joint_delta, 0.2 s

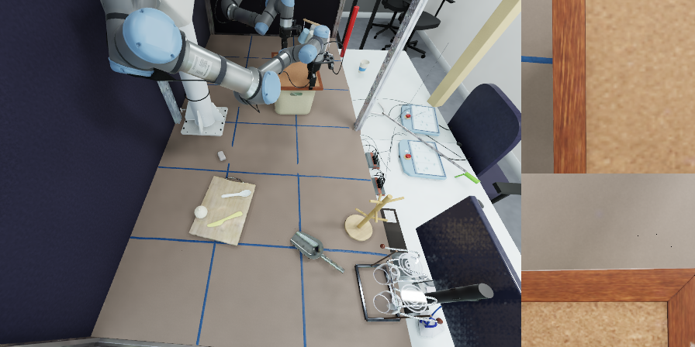R joints 43 -8 42 -82 121 58, 651 112 224, 0 11 -99, 3 -99 -11, 88. L joints -60 -102 -112 -90 -133 -47, 493 415 233, 0 -12 -99, 5 -99 12, 88. Camera 425 -1094 1037, -3 56 -83, 100 6 0

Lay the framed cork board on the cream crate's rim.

R495505493512502502499 L503502503487499498499
